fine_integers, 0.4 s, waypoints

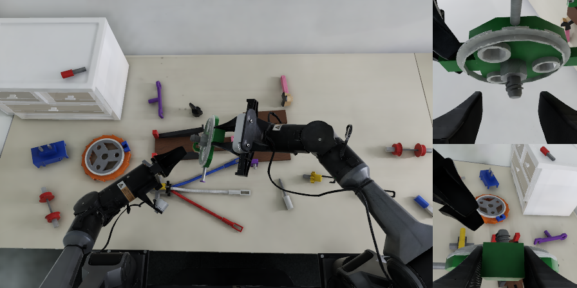R 270 32 326, 21 86 -45, 97 -16 16, 30. L 246 127 277, 63 -77 -10, 22 29 -93, 45. Camera -11 4 989, 37 5 -93, 2 -100 -4
27030,3172,32629,-16621,-15651,-11749,3003,24607,12724,27700,-3084,19055,-15172,4532

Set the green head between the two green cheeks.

27104,3170,32534,-16652,-15634,-11705,0,28163,8492,26395,-3397,19139,-15770,4596
